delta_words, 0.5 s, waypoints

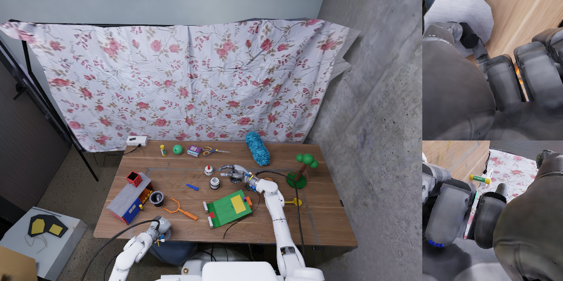R 62 1034 660, -98 6 -20, 13 -56 -82, 47, tips -62 -140 231, -59 -196 231, -26 -143 131, -7 -150 124, 12 -154 121. L -254 1230 394, -24 97 6, 25 0 97, 13, tips -50 153 224, -51 176 225, -20 146 129, -1 149 124, 18 153 119. Camera 1251, 0 75 66, 100 0 0

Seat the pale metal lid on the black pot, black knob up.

R tipaway 0 open 2t500499500m500500500r500500500 L left 1 up 27 away 2 tipaway 0 close 13t500500500i500500500
